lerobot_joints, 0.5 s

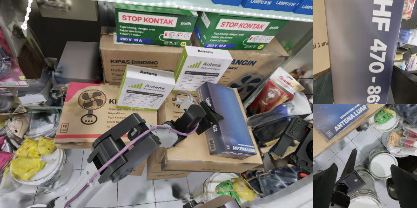R joints -65 78 101 -84 -15 -27, 136 -411 522, 44 -33 -84, -56 -83 3, 86. L joints -52 131 82 34 2 -80, 354 -336 321, 56 -79 -26, 2 -30 95, 74. Camera -2 4 914, 57 -12 -81, 0 -99 15
{"right_j1.pos": -65.1, "right_j2.pos": 77.6, "right_j3.pos": 101.1, "right_j4.pos": -83.6, "right_j5.pos": -15.2, "right_j6.pos": -27.3, "right_grip.pos": 98, "left_j1.pos": -52.4, "left_j2.pos": 131.1, "left_j3.pos": 82.3, "left_j4.pos": 34.1, "left_j5.pos": 2.0, "left_j6.pos": -80.3, "left_grip.pos": 85}

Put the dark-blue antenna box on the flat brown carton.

{"right_j1.pos": -65.1, "right_j2.pos": 77.6, "right_j3.pos": 101.1, "right_j4.pos": -83.6, "right_j5.pos": -15.2, "right_j6.pos": -27.3, "right_grip.pos": 99, "left_j1.pos": -51.2, "left_j2.pos": 127.6, "left_j3.pos": 81.5, "left_j4.pos": 26.6, "left_j5.pos": -0.7, "left_j6.pos": -74.2, "left_grip.pos": 99}
